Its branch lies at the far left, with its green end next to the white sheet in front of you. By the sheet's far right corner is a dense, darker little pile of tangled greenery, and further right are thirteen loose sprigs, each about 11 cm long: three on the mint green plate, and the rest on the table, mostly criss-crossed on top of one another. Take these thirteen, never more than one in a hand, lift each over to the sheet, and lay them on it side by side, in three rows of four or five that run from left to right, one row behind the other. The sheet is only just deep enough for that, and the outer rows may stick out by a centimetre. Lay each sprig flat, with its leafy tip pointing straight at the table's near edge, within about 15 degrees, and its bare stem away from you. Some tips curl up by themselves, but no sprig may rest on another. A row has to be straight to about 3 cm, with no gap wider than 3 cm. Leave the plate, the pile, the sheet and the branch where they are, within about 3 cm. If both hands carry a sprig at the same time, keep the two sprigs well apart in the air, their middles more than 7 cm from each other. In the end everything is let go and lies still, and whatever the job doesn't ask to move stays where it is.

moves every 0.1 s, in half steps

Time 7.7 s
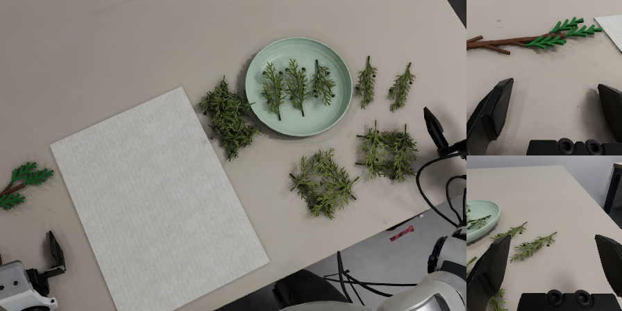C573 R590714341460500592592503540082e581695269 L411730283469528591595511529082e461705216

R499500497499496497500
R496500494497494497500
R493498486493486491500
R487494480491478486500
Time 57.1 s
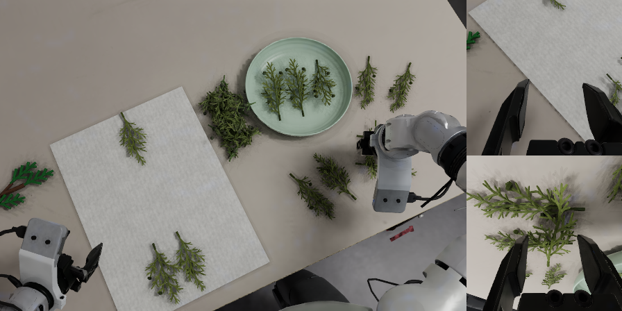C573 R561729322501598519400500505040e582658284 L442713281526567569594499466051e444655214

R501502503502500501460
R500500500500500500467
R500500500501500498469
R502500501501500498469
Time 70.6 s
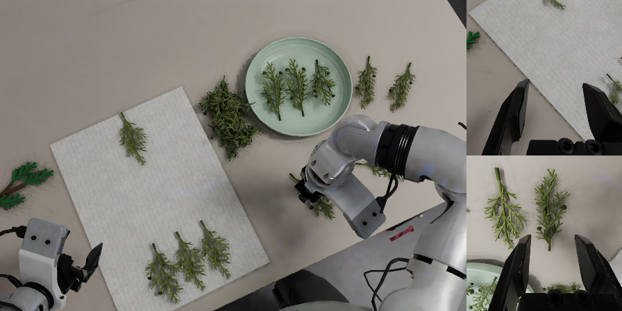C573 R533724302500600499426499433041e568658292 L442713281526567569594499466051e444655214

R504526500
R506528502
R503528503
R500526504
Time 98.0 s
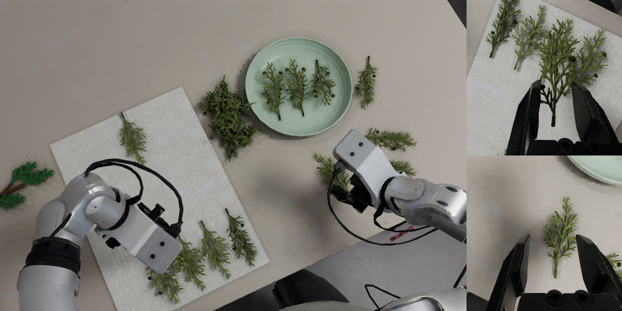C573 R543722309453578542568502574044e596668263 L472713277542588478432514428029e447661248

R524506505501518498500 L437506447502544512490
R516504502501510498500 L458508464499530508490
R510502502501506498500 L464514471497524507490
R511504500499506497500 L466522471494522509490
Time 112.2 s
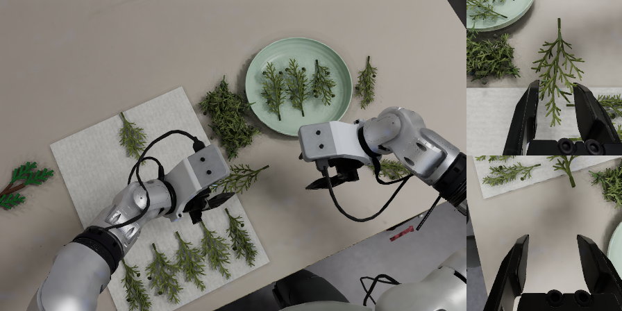C573 R527710306437576486483504598046e586669279 L498713303569565532539504408032e452657253

R575526528497520501500 L468500532510472497490
R573522527499520502500 L468500532510472497490
R577522524499520502500 L468498532510472497490
R575520521502518501500 L468496532510470496490e488516487
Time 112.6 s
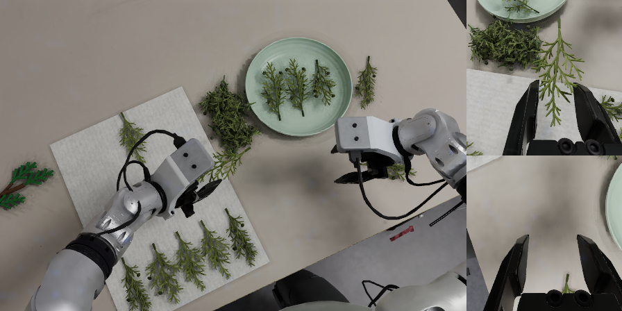C573 R542716311436576494496505600046e590668274 L492713309562561549556509417032e450658251

R577520522504518501500 L464496535510468496490e488518487
R581520519504520500500 L460498536512466498490
R564514513503516499500 L469498529509474499490
R560512511503516499500 L460498529509468499490
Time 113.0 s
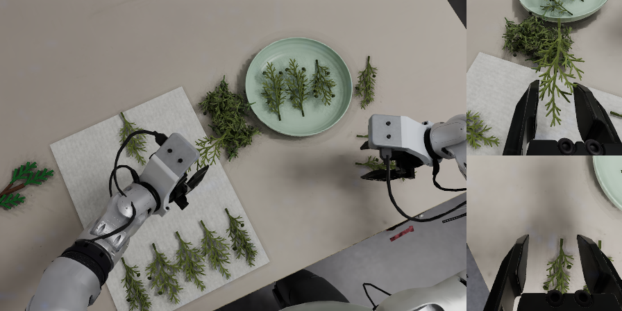C573 R554720314436576501506503600046e592668271 L485713315552558563570513430032e449661250

R563514510503516499500 L453500533510462497490
R564516506503516497500 L444502534508456497490
R554512504503514497500 L446504532508456497490
R538506502503510499500 L443502529507454499490
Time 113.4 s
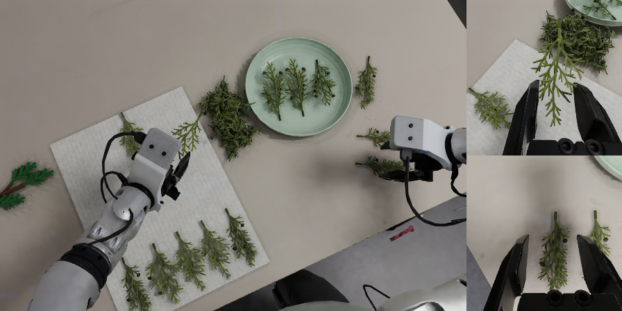C573 R562722315436577507513502599046e593669269 L477714319538555575584515447032e448663249

R529504503501508498500 L443506525505454498490
R519502501 L445506519503456497490
R513502499 L446508517501456496490
R508502497 L448510512501456496490
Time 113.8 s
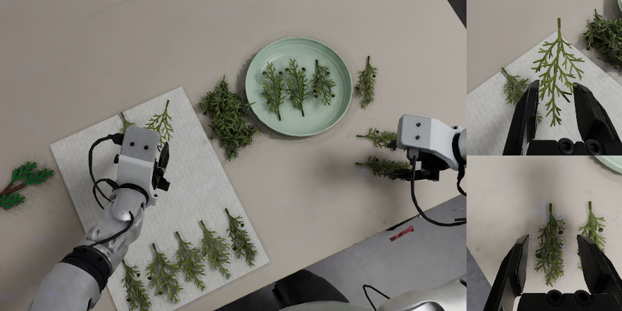C573 R565722315437577510516500599046e593669269 L467715323516553584595515473032e448664249

R506504496 L447512509500454496490e499524497
R506502496 L449512503499454493490e498526495
R508502497 L452510502497456492490
R506502496 L456506502495458491490
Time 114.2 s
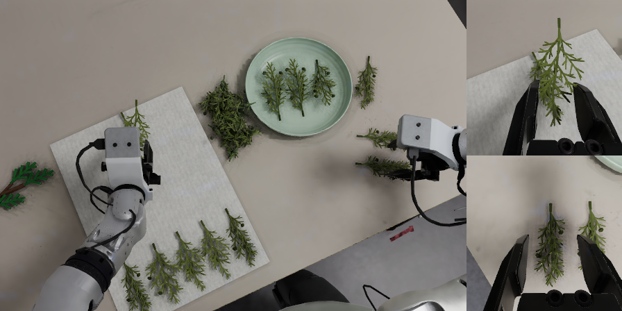C573 R565722315437577510516501599046e593669269 L457718323491554584599511503032e448669248

R508502497 L458510496493458491490
R508504497 L460516493491458490490
R508504497 L465516490492462488490e501530496
R508502497 L477512493493474491490e501532492
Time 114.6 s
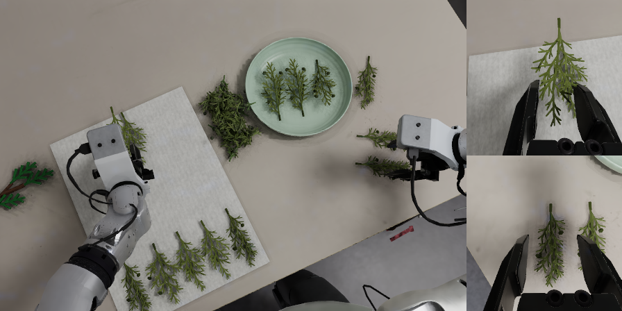C573 R565722315437577510515500599046e593669269 L450722321475560576596505527032e448671249

R508502497 L481502499496480494490
R508502497 L486494503499482497490
R508502497 L487502499498484495490
R508502497 L490508494497484492490
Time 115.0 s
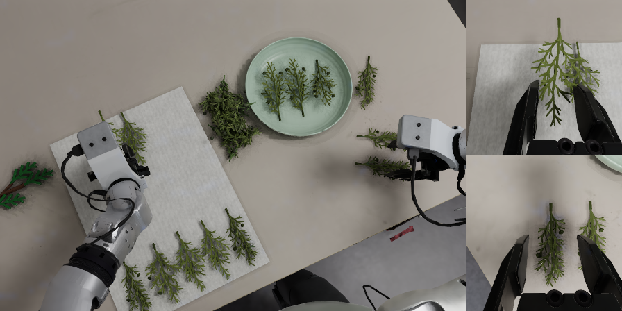C573 R565723315437577510516501599046e593669269 L447722321469562572593503538032e449674248

R505502498 L490510494494484493490e504526495
R505502498 L495508496496488494490e504530495
R503502499 L494504498497492497490
L492492503501492498490
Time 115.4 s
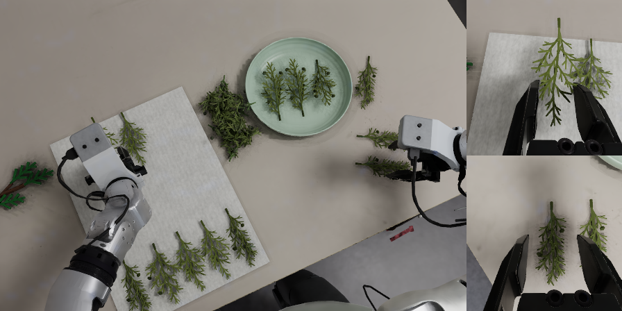C573 R565723315437577509516501599046e593669269 L445724320466566567589501545032e449677247

L496500500498494499490
L501504498499496497490
Le504518495
Le504518495
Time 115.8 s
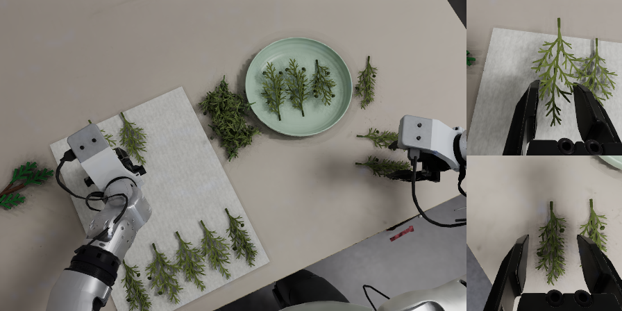C573 R565723315437577509516501599046e593669269 L444725319464567565587500548032e449678247

L503496503
L500490506
L503496503
L503498503
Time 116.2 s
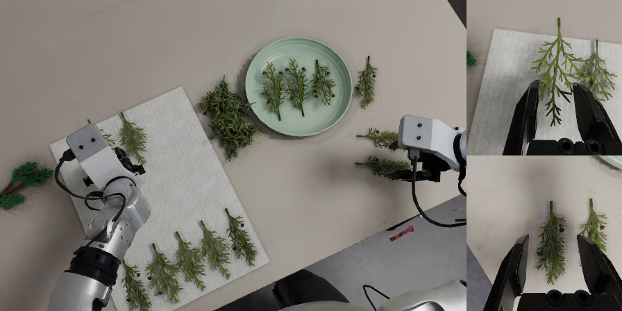C573 R565723315437577509516501599046e593669269 L444724319464567565587500549032e450679247

L503498503
L505498504
L506498502
L506498502
L503498503
L503498503
L503498503
L503498503
L504498501
L504498501
L506498502
L503498503
L503498503
L504498501
L504498501
L506498502
L503498503
L503498503
L504498501
L504498501
L506498502
L503498503
L503498503
R500508500 L503506503498510499490
R502516501 L504512506496520499490
R502524501 L505520504496518500490
R502526501 L497524501499508504490
